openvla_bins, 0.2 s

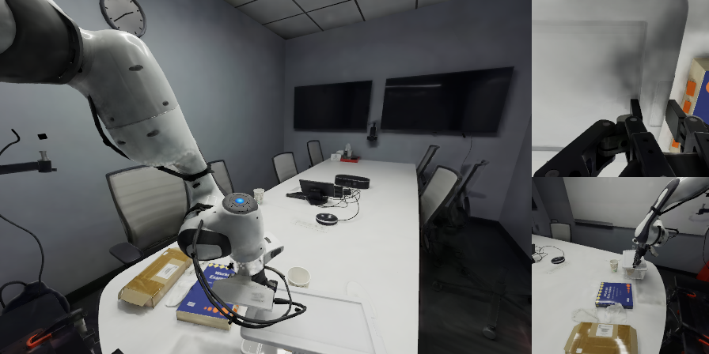R -32 346 599, 6 86 50, -98 -5 20, 29. Camera 649, -1 -96 -26

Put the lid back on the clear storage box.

128 128 128 128 128 128 1
